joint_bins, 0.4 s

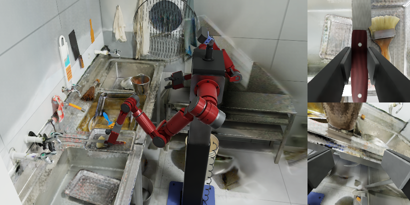R joints 52 -92 77 115 -51 -16 -155, 288 -427 199, 92 1 -39, 13 -95 30, 78. L joints -124 -97 106 -101 3 115 -15, 526 399 268, 37 0 -93, -1 -100 0, 23. Camera 110 1553 1364, 12 -82 -56, -99 -14 0

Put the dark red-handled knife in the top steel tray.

128 128 128 128 128 128 128 254 134 121 162 135 129 121 95 0
